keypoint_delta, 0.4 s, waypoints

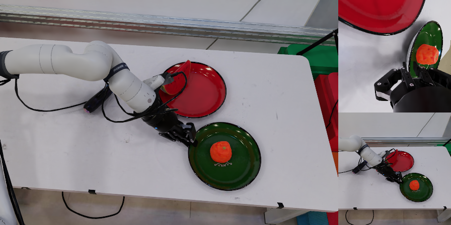R 76 765 337, 65 73 -23, 69 -69 -25, 24. Camera 796, 1 86 51, 100 -1 0

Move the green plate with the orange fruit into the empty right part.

R502502499515485493482518505
